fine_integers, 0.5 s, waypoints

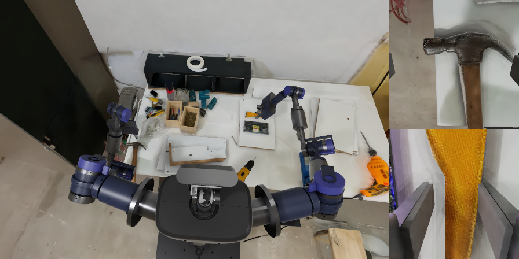R 670 -351 42, 6 34 -94, 99 -14 1, 32. L 411 465 110, 1 0 -100, -4 -100 0, 90. Camera -189 19 1314, 49 3 -87, 7 -100 0
66989,-35054,4224,-21833,-18997,-3938,3154,41077,46473,10992,31374,-614,161,8977

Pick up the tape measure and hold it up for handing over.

66979,-34970,3924,-21860,-18970,-3894,4639,41080,46473,11013,31371,-613,175,8977
